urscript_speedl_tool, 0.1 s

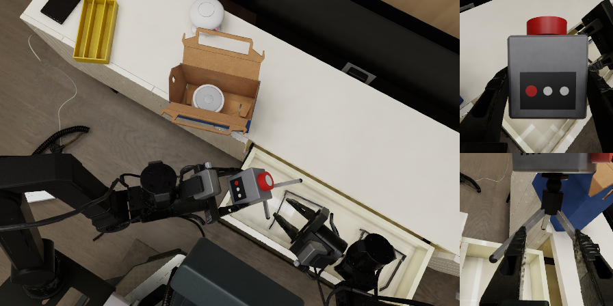R 112 721 12, -75 11 65, 55 -45 71, 41. L 25 664 49, 94 28 20, 23 -11 -97, 64. Camera 869, 0 98 18, 100 0 0

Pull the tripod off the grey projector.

speedl(in_tool([-0.005, -0.011, -0.001, 0.00, 0.00, 0.00]), a=5) # right
rq_move(153) # right
speedl(in_tool([0.000, 0.000, 0.000, 0.00, 0.00, 0.00]), a=5) # left
rq_move(129) # left
